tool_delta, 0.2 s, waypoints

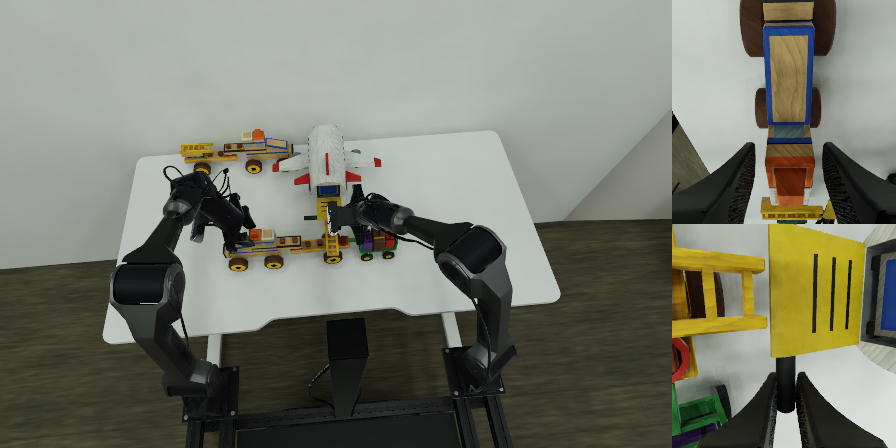R 35 922 555, -20 85 48, -5 -50 87, 12. L -224 870 469, 34 94 1, -7 1 100, 45. Camera 1007, -1 87 50, 100 1 0

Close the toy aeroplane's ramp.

R502507488503500500498 L500500500500500500501
